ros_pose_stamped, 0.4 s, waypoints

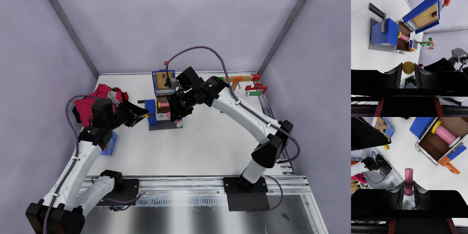R 244 26 252, 15 59 -79, 64 -66 -38, 23. L 274 163 245, 74 -50 -45, 16 -53 84, 34. Camera -114 14 860, 51 1 -86, -1 -100 -2
right_pose: {position: {x: 0.2440, y: 0.0255, z: 0.2519}, orientation: {x: -0.895, y: -0.307, z: -0.175, w: 0.272}}
right_gripper: {position: 0.0225}
left_pose: {position: {x: 0.2744, y: 0.1629, z: 0.2447}, orientation: {x: 0.811, y: 0.261, z: 0.323, w: 0.411}}
left_gripper: {position: 0.0336}

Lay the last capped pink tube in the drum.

right_pose: {position: {x: 0.2451, y: 0.0180, z: 0.2735}, orientation: {x: -0.903, y: -0.262, z: -0.191, w: 0.283}}
right_gripper: {position: 0.0000}
left_pose: {position: {x: 0.3157, y: 0.0783, z: 0.2618}, orientation: {x: 0.776, y: 0.322, z: 0.206, w: 0.502}}
left_gripper: {position: 0.0000}
